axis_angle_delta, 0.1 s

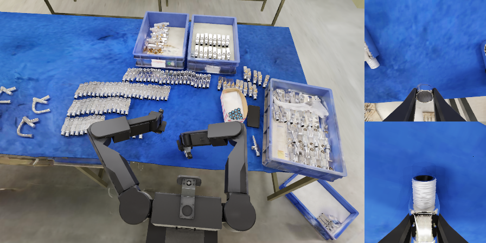R 407 24 19, -1 1 -100, -33 94 1, 28. L 462 197 127, 0 1 -100, -15 -99 -1, 23. Camera -111 19 1220, 52 3 -86, 7 -100 1

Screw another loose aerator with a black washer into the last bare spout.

right position: 0.2 0.0 0.0; rotation: 0.11 -0.66 -0.74 0.2; gripper: 4.2
left position: 0.0 0.0 0.0; gripper: 1.2
